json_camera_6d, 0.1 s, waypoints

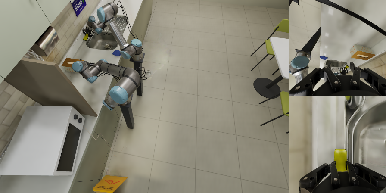R -780 -806 1887, -52 32 79, 83 40 38, 34. L -523 -301 1328, -9 -27 96, -99 11 -6, 71. Camera 1293, 0 -49 -87
{"right": {"position": [-0.780, -0.806, 1.887], "rotation": [0.191, -0.858, 0.478, 0.833, 0.399, 0.384], "gripper": 0.034}, "left": {"position": [-0.523, -0.301, 1.328], "rotation": [0.086, 0.957, 0.276, -0.992, 0.108, -0.063], "gripper": 0.071}}

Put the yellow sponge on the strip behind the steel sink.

{"right": {"position": [-0.782, -0.805, 1.890], "rotation": [0.194, -0.860, 0.473, 0.835, 0.397, 0.380], "gripper": 0.000}, "left": {"position": [-0.524, -0.301, 1.328], "rotation": [0.084, 0.957, 0.276, -0.993, 0.104, -0.060], "gripper": 0.070}}
